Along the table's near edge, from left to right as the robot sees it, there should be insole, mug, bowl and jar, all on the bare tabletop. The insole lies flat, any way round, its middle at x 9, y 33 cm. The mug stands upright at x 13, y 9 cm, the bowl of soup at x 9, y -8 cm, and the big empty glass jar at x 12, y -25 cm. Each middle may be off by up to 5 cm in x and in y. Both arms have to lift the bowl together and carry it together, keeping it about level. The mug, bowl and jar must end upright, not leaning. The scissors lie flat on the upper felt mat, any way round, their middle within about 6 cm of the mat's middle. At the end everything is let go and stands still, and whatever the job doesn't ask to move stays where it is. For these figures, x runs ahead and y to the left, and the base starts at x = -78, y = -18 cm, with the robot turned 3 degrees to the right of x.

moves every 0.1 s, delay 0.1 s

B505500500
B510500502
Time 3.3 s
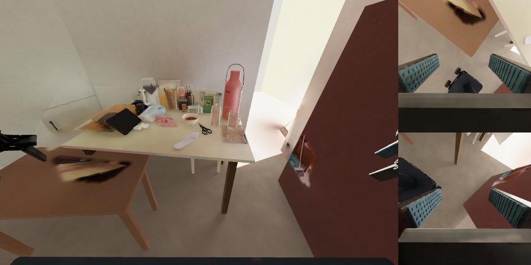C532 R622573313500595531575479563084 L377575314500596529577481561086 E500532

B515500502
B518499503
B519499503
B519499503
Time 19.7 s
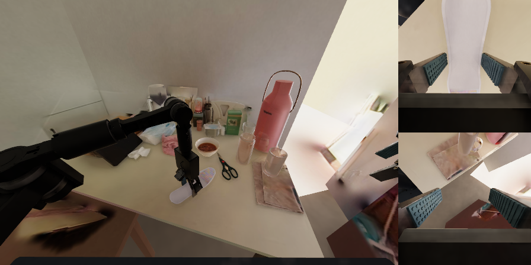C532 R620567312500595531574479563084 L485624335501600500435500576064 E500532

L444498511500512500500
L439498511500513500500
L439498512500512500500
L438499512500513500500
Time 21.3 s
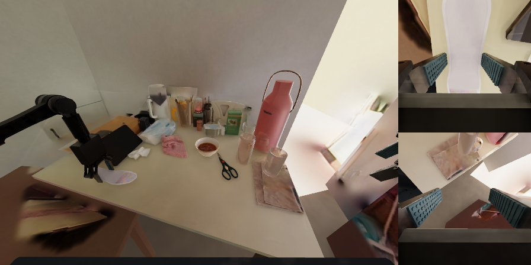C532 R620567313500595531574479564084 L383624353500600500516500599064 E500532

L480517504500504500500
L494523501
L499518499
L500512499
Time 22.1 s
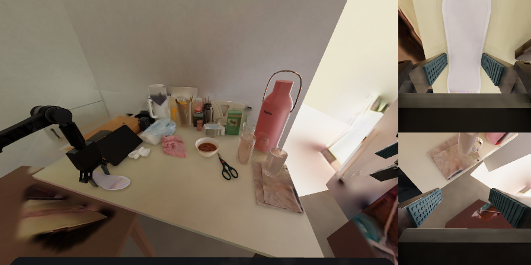C532 R620567312500595531574479563084 L375634354500600500521500598064 E500532

L500500500500500500521
L500500500500500500521
L500500500500500500517
L500500500500500500506
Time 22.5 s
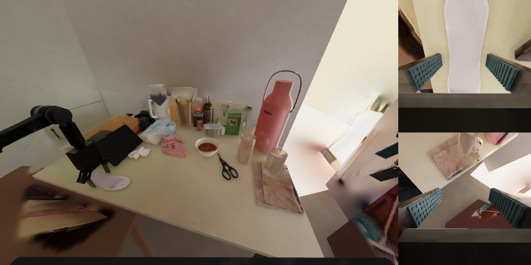C532 R620567312500595531574479563084 L375634354500600500521500598081 E500532

hold
hold
hold
R493503506500503501500 L500490500
R485506512500506503500 L500479500
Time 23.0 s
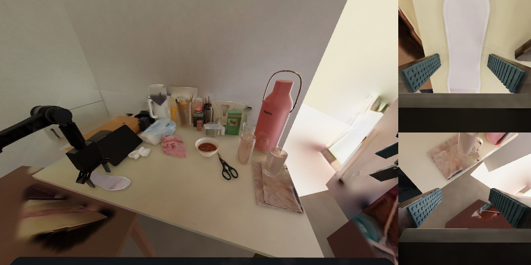C532 R620567313500595531575480562084 L375633354500600500521500598083 E500532

R474510521500509505500 L512475504502505500500
R465513528500513506500 L524474508505509500500
R460516531500515507493 L540481514508515500496
R458517533499515508493 L552488518510520500500
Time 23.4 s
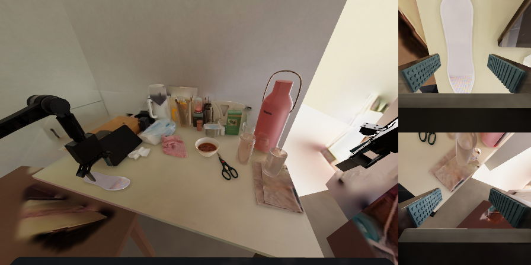C532 R608571323498595532587486548084 L381623357500600505530495595083 E500532

R457516533499515508491 L556490520510519499495
R456516533500516507495 L555490521510518499500
R456516532500516507495 L555490522509517500494
R455516532500515508495 L555491523508516500495
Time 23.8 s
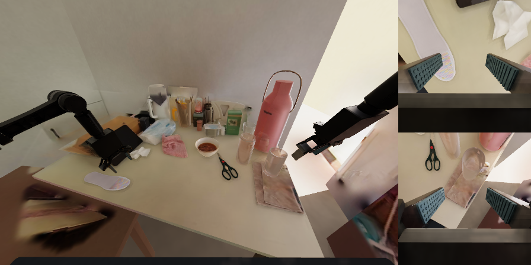C532 R589578338494594533597498524076 L405619366504598519555482581078 E500532

R455515532500516508493 L555491524508515500493
R455515533500516508495 L555491525507515500500
R455515533500516508493 L555491525507515499495
R455515532500517508495 L555491525507514499495
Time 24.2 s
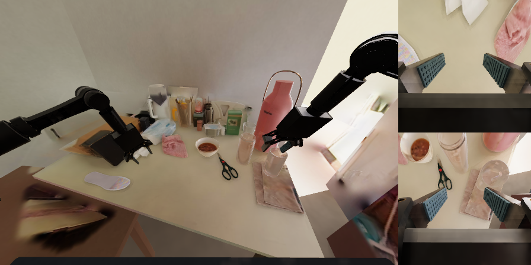C532 R570584352491593535599511497068 L429615376510595529572473564070 E500532

R455515532500516508494 L555492524507514500493
R454516532500515508500 L556492524508515500500
R456517534500516508494 L556491524508515500495
R457518534500516507495 L555491524507515500500
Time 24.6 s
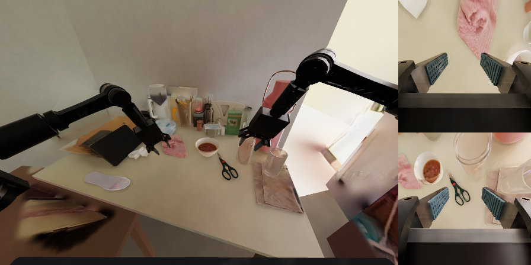C532 R551590367488592538593524472062 L453610387518591537584466542062 E500532

R458519535500515507493 L556491523507515499495
R459519536501514507495 L557492523508515499500
R464520535501513506494 L553492521507515500494
R467520532500512506500 L550493520507514500500
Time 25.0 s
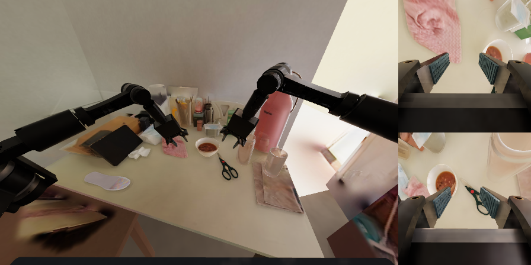C532 R534597383487590542580534451055 L476606398528586542591462517056 E500532

R476515524500508504500 L538495514505510499500
R484511516500505503500 L526496509503507500500
R492506507500503502500 L513498504502504500500
R498502501 L503500501
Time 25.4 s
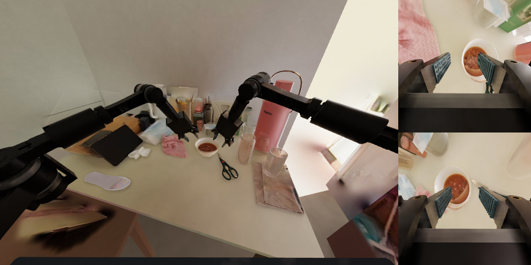C532 R525603393487589544572539442053 L489604404534583544592461502052 E500532

hold
hold
hold
R501511500500500499489 L502510500499500500490
R501522500500500499489 L504521500499499500490
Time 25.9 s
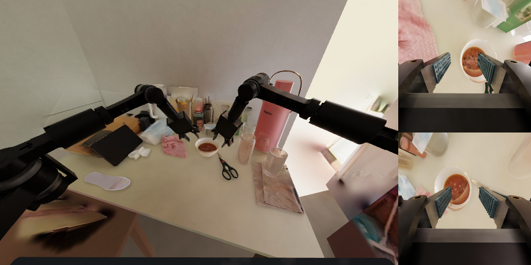C532 R525604393487589544571539442052 L490605404535583543592461502051 E500532

R499528502500499500484 L506526501499500500485
R498531504500499500493 L508529503499500500494
R497526506500500500491 L509524503500500500492
R495522506 L508519503
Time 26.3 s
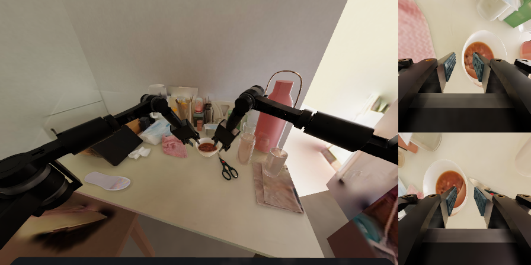C532 R524615394487589544572539443034 L493616405535584542592461502033 E500532

R497511503 L504511502
R499503500 L501503501
hold
hold
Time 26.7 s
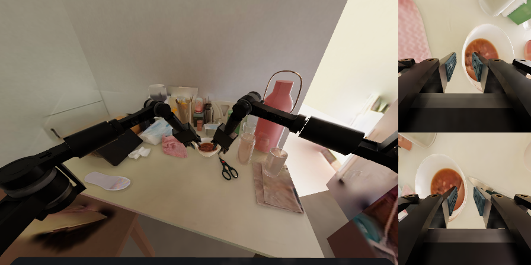C532 R524620395487589544572539442032 L494620405535584542592461502030 E500532

hold
hold
R500500500500500500474 L500500500500500500475
R500500500500500500474 L500500500500500500475
R500500500500500500485 L500500500500500500486
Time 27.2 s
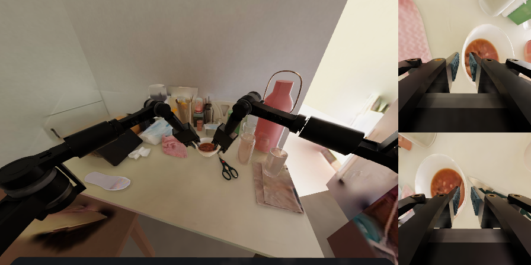C532 R524620395487589544572539442014 L494620405534584542592461502013 E500532

hold
hold
hold
R500495500 L500495500
R500489500 L500489500
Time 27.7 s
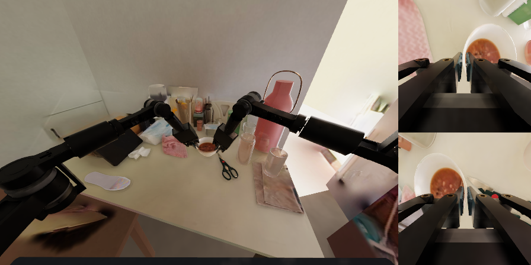C532 R524620395487589544571539442007 L494620405534584542592461502007 E500532

R500483500500500500505 L500483500
R500479500 L500479500
R500482500 L501482500
R500487500 L501487500
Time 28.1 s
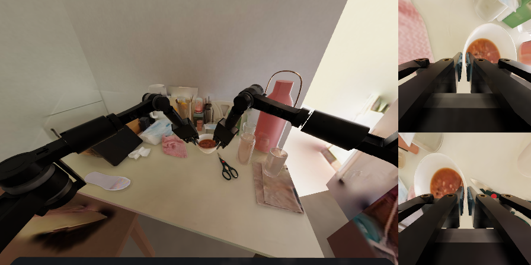C532 R524612395487589544572539442007 L494613405534584542592461502007 E500532

R500493500 L500494500
hold
hold
hold
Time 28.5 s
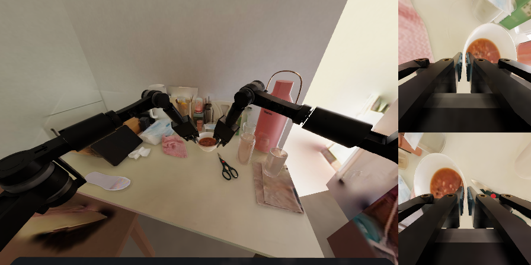C532 R524610395488589544572538442007 L494610405534584542592461502007 E500532

R497496494500501500500 L498496495500501500495
R495492487500502500500 L495491489500502500495
R491487478500504500500 L491487482500503500495
R488484471500504500500 L489485476500504500505
R484487463500505500500 L485487469500505500500
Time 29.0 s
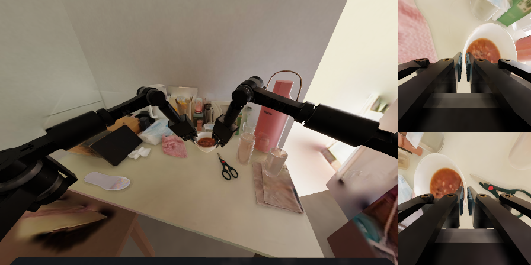C532 R521606388489589544569538439007 L492606399536584541592461499007 E500532

R482490458501506500500 L482490464500505500500
R481494455501505500500 L481495461500505500500
R480497455500505499500 L482498461500506500500
R479499454500505499500 L481499460500506500500
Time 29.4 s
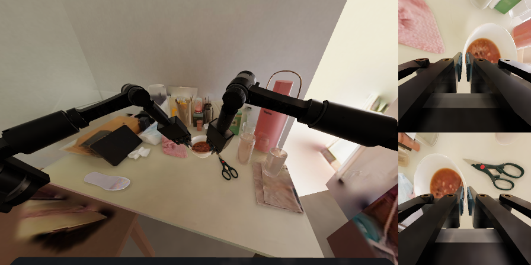C532 R513602370493589545563539433006 L485602383539584538592462491007 E500532

R479500453500505500500 L481499460500505500500
R480501454500505500500 L481500462500505500500
R481501457500505500500 L483502462500505500500
R482504460500505500500 L485505466500505499500
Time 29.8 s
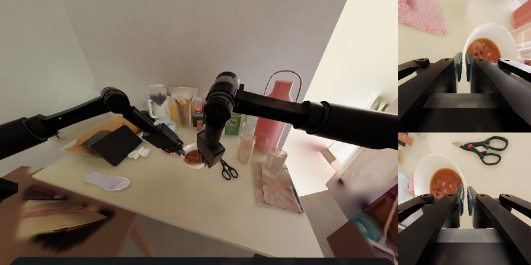C532 R504602350497589545557539427006 L477602366542584534591462483007 E500532

R483507463501505500500 L485507470500505499500
R485512468501504500500 L488512473499504500500
R487517472500504499500 L490515477499504500500
R491520480500504499500 L493519484500504500500
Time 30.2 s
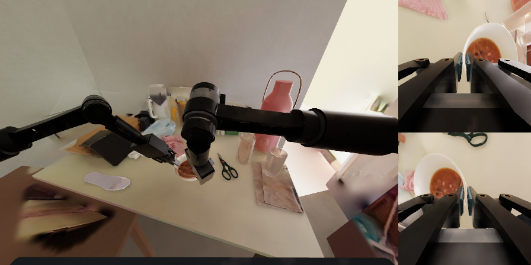C532 R498606335501589546551539424006 L472606353545584531589462475007 E500532

R492523485500502500500 L495523490500502500500
R495522490499502500500 L497522493500502499500
R496521491500502500500 L497521494
R497516494 L498516496499501500500
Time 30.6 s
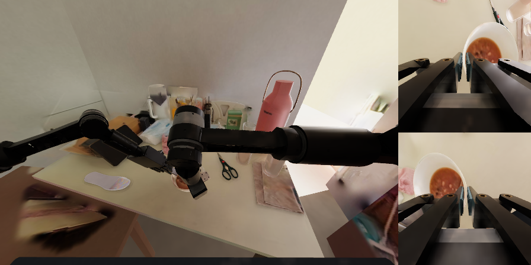C532 R495615330503589546548539422006 L470615349546584529588462471007 E500532

R498512498 L499511498
R499506500 L500505500
R500502500
hold
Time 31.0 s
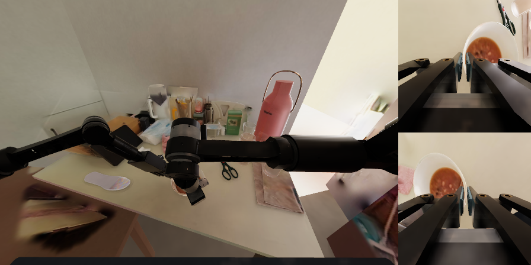C532 R494619328503589546548539421006 L470619348546584528587462470007 E500532

hold
R500500500500501500525 L500500500500499500525
R500500500500501500525 L500500500500499500525
R500500499500500500520 L500500500500500500519
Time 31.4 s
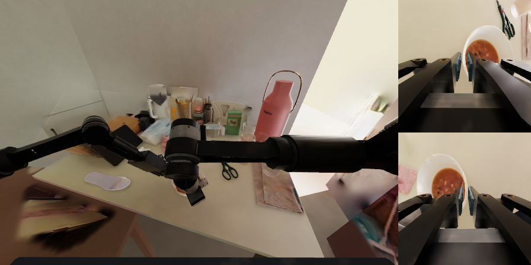C532 R494619328503589546548539421017 L470619348547584528587461471019 E500532

R500500500500501500506
hold
hold
hold
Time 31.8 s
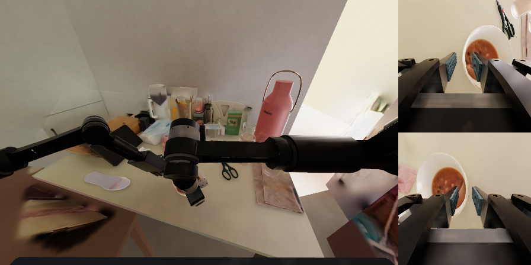C532 R494619328503589546548539421027 L470619348547584528587461471030 E500532

R501489495 L495491499
R502478491 L491481498
R510470492500500499500 L481472499500500501500
R518465493500499498500 L472467500500499502500
R536473506500499495507 L458476507498496506500
